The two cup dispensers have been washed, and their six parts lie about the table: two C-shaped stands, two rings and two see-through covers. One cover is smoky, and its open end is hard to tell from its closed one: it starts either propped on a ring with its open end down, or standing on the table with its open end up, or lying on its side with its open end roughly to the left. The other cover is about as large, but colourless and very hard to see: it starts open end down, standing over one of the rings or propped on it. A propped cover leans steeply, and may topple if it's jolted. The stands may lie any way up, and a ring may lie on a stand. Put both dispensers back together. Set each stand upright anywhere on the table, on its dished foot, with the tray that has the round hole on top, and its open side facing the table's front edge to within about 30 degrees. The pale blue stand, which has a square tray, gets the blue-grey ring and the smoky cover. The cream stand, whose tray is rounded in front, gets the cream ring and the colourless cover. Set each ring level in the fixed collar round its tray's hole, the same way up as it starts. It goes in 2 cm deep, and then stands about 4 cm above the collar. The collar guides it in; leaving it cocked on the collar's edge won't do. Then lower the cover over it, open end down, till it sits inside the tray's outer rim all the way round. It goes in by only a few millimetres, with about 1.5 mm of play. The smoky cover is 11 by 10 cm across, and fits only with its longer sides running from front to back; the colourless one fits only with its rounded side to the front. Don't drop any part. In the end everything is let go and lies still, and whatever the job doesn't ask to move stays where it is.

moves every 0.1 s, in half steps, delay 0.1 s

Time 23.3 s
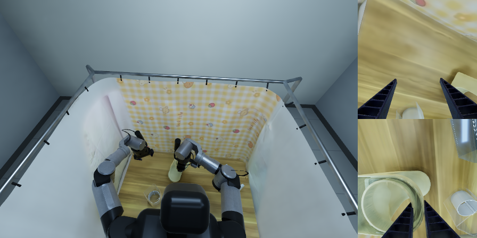C549 R507776370501600500477500403019e561707329 L442785397510598518594485531080e414695328

R506504504
R506504504
R506504504
R512500497503492490490
R516498493507486482490
R515496491509482477490
R511494491511482479490
R511500491509482479490e490470507
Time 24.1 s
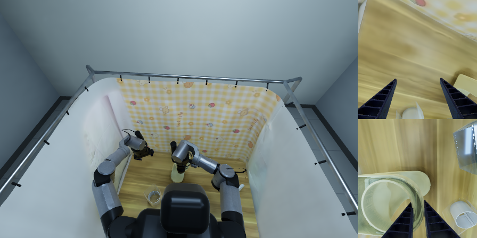C549 R510775368513599506487507401019e559706329 L442785397510598518594485531080e414695328

R510504493507484482490e490468507
R514504501507488486490
R512506499507490488490
R510506497507488486490
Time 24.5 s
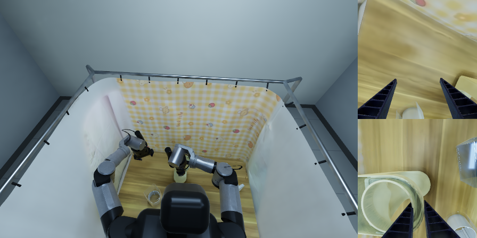C549 R511777366522597511498512401019e557702330 L442785397510598518594485531080e414695328

R510506495507488484490e486478503
R508502499505494490490e492478503
R506496506
R504496506
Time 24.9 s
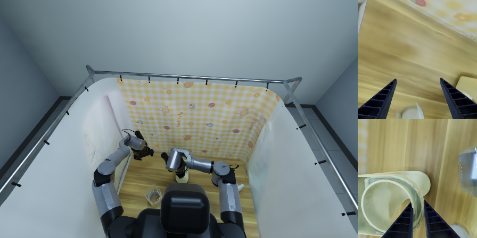C549 R512778365527595515504514401019e556700331 L442785397510598518594485531080e414695328

R504496506
R504498506
R504498506
R504498504
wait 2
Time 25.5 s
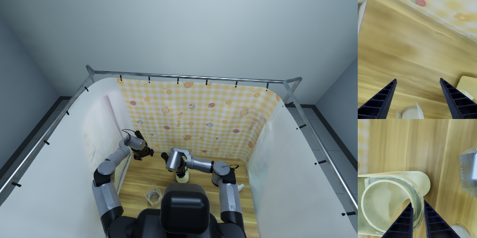C549 R512778365528595515504515401019e556700331 L442785397510598518594485531080e414695328

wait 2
R502506502
R504510502
R502510500
R502510500
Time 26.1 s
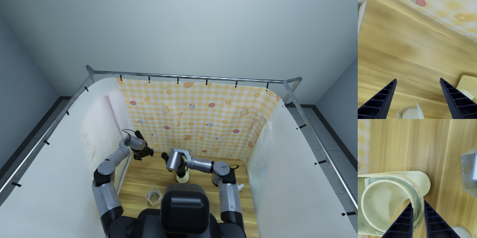C549 R513779366528595515504515401019e556700331 L442785397510598518594485531080e414695328

R500510500e498486502
R498512498e496484502
R500508502
R500506500
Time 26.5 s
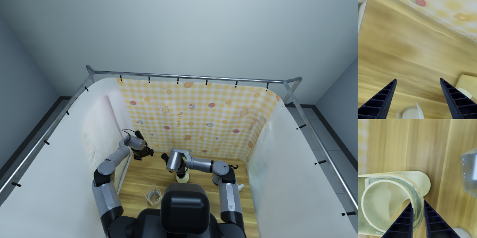C549 R513780366528595516504515401019e555698331 L442785397510598518594485531080e414695328

R500500500
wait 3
R500502500500500500529
R500502500500500500529
R500500500500500500523
